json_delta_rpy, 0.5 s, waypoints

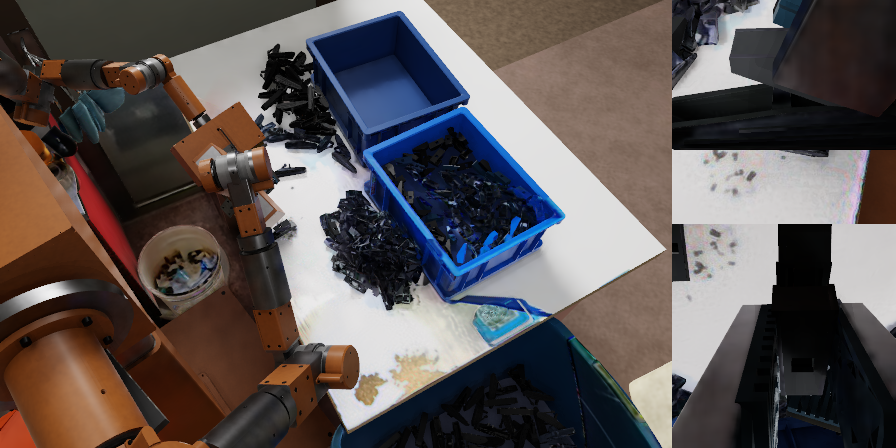R 354 83 140, 36 33 -87, -14 94 31, 13. L 364 104 117, 9 -80 -60, -99 -12 1, 88. Camera 113 -465 988, 32 40 -86, 78 -63 0

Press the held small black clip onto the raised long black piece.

{"right": {"position": {"x": -0.4, "y": 0.1, "z": 0.3}, "rotation": {"roll": -0.7, "pitch": 0.9, "yaw": -0.5}, "grip": 0.08}, "left": {"position": {"x": 47.5, "y": 31.3, "z": -11.7}, "rotation": {"roll": 8.8, "pitch": -3.7, "yaw": -6.5}, "grip": 0.99}}
